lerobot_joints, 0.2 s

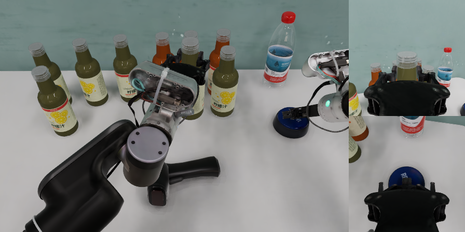R joints 39 44 -41 -85 73 48 -27, 586 -275 59, 64 7 -77, 11 -99 0, 0. L joints -30 16 50 -91 -21 13 27, 595 -11 235, 94 -34 0, -34 -94 0, 36. Camera 110 25 588, 68 0 -73, -4 -100 -4
{"right_j1.pos": 39.1, "right_j2.pos": 44.4, "right_j3.pos": -41.2, "right_j4.pos": -84.6, "right_j5.pos": 72.8, "right_j6.pos": 48.2, "right_j7.pos": -27.2, "right_grip.pos": 0, "left_j1.pos": -29.9, "left_j2.pos": 16.5, "left_j3.pos": 50.4, "left_j4.pos": -91.0, "left_j5.pos": -20.6, "left_j6.pos": 12.7, "left_j7.pos": 27.4, "left_grip.pos": 54}

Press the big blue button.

{"right_j1.pos": 39.3, "right_j2.pos": 44.5, "right_j3.pos": -41.5, "right_j4.pos": -84.6, "right_j5.pos": 72.9, "right_j6.pos": 48.1, "right_j7.pos": -27.2, "right_grip.pos": 0, "left_j1.pos": -33.1, "left_j2.pos": 12.7, "left_j3.pos": 50.7, "left_j4.pos": -80.5, "left_j5.pos": -20.1, "left_j6.pos": 7.8, "left_j7.pos": 25.4, "left_grip.pos": 0}
